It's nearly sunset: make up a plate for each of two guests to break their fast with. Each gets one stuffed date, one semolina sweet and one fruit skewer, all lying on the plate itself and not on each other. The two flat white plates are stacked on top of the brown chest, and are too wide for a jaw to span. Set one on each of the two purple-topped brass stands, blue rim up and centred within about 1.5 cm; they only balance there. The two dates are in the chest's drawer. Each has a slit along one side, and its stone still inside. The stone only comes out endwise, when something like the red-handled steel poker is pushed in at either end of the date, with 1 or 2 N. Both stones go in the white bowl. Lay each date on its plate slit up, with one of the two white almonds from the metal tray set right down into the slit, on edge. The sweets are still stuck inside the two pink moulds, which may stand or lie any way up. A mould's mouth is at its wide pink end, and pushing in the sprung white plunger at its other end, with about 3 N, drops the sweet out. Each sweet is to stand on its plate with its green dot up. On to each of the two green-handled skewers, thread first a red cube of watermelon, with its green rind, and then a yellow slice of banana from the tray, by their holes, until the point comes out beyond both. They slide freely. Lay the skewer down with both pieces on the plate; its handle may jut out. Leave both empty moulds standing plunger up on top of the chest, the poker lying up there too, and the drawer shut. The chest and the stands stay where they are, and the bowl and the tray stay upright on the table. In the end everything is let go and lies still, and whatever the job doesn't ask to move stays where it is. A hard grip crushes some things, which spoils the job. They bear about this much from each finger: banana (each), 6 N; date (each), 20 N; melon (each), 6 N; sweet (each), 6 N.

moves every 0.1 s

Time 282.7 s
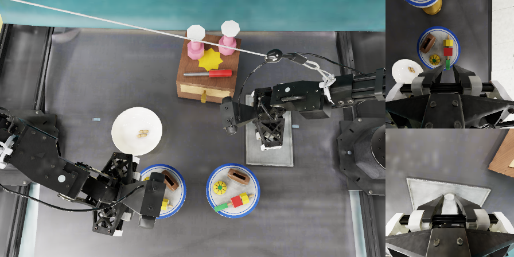C573 R546697307500600500490500599025 L469671259527596494480500402023

R500479500 L497478500
R493467498499499504500 L502464504503504499500
R485460496498498509500 L508455507506507497500
R478464494497497513500 L516463512510511496500
R474469493497496515500 L523473517512513496500
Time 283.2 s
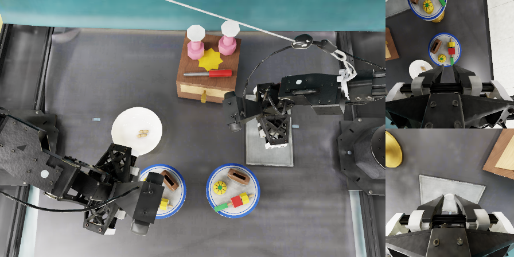C573 R544687305494600497487502599025 L471657262529596500469509405023

R472471492497496517500 L528480520513514495500
R472471492496496517500 L531483522513513496500
R472469491496496517500 L532483521513513496500
R473468491496496517500 L532483521514513496500
R474467491497496518500 L532483520514512495500
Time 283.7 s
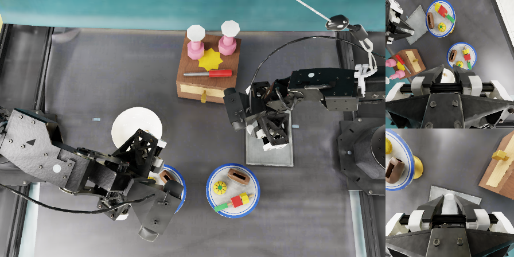C573 R535678301474596490479505598025 L483650270537592511449530419023

R475465490496496518500 L532482520514513495500
R476464490496496518500 L532481520513513495500
R477463489496496517500 L533480520513512495500
R478461490496497517500 L534480520513512495500
R479460490496497518500 L534479518513513495500
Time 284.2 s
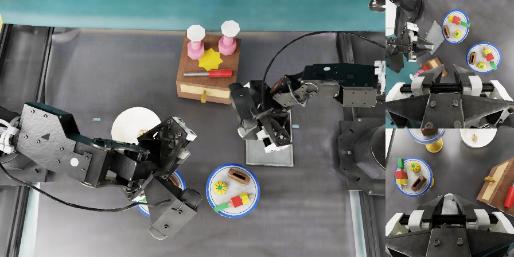C573 R528666295455587482471505595025 L497641277547586520435549442023

R480459489496496518500 L533478517513513495500
R481458489496497518500 L533478517513513495500
R484460490496497516500 L532481516511511495500
R486463492497498514500 L529487514509509495500
R488468494497498512500 L525491513508507496500
